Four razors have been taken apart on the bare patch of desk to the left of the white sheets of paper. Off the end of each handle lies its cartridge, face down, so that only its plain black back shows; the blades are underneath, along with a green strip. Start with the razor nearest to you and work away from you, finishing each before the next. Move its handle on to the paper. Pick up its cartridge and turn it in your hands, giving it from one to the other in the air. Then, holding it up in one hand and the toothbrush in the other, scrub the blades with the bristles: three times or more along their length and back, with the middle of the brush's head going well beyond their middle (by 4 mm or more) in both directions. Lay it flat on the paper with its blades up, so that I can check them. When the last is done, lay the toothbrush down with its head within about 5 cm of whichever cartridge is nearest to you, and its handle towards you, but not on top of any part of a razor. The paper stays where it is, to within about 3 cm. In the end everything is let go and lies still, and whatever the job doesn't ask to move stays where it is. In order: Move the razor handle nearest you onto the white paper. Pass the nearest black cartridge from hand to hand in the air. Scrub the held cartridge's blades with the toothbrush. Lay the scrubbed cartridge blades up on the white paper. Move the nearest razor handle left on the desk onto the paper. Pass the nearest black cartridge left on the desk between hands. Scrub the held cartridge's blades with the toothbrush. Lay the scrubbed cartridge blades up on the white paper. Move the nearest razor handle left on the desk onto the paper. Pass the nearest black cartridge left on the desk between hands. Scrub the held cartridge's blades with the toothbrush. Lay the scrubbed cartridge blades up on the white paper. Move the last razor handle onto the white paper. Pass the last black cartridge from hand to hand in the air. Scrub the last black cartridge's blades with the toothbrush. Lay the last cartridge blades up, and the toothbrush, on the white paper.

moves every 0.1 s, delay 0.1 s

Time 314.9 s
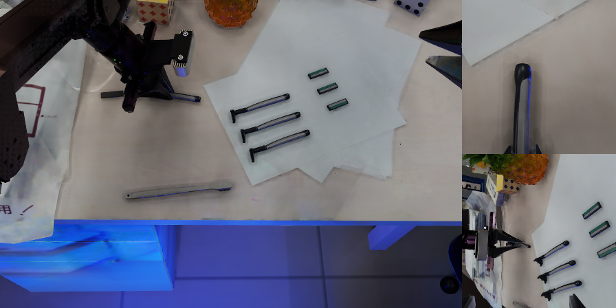C564 R575629354426548547553585498054 L485675363554584492487499401009

L502485499
L509472501500498500492
L514463502500496500492
L529470503500486499492
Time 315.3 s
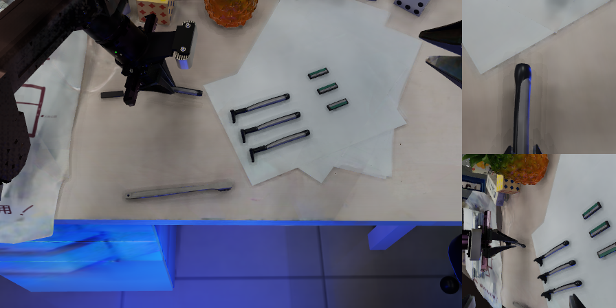C564 R575629354426548547553585498054 L487669363554584493488500401009

L540482504499476499492
L550490510500469499492
L553490514501465498492
L546496515501471498492
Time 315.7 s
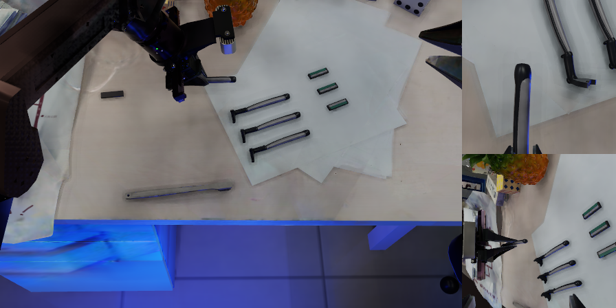C564 R575629354426548547553585498054 L502664364552585507516498401009

L539502514501477498492
L530512512501487498492
L524519510501493499492
L517517508502497499492
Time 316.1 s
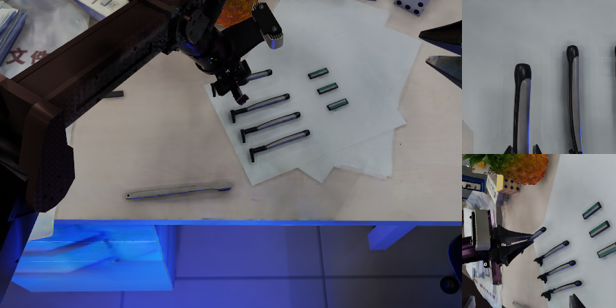C564 R575629354426548547553585498054 L517668367549585519538498408009

L512513507
L507507506502500498492
L503506505
L502502505
